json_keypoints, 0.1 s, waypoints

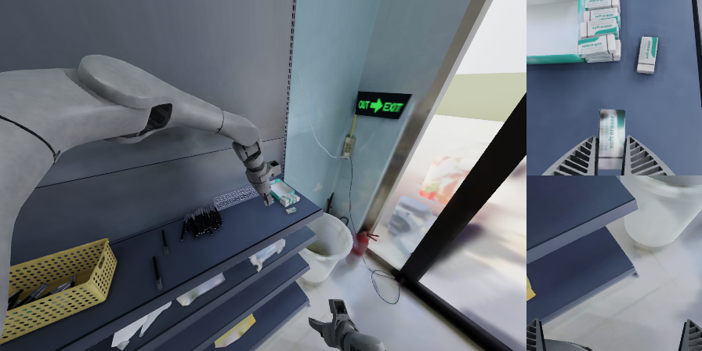R 331 -227 -267, 49 -1 -87, 1 -100 1, 119. L 657 10 104, 31 -20 -93, -83 -53 -16, 23. Base. Camera 58 27 593, 86 0 -50, 0 -100 0
{"right": {"points": [271.7, -226.5, -162.4, 330.2, -157.6, -267.7, 331.2, -296.8, -266.1]}, "left": {"points": [620.3, 34.0, 215.2, 639.2, -1.1, 100.0, 675.1, 21.5, 107.0]}, "base": [0.0, 0.0, 0.000]}

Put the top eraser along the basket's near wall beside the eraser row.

{"right": {"points": [271.8, -226.6, -162.9, 330.3, -157.7, -268.1, 331.3, -296.8, -266.6]}, "left": {"points": [619.8, 33.8, 215.6, 639.9, -0.6, 100.7, 672.7, 19.9, 107.0]}, "base": [8.0, -12.7, -0.025]}
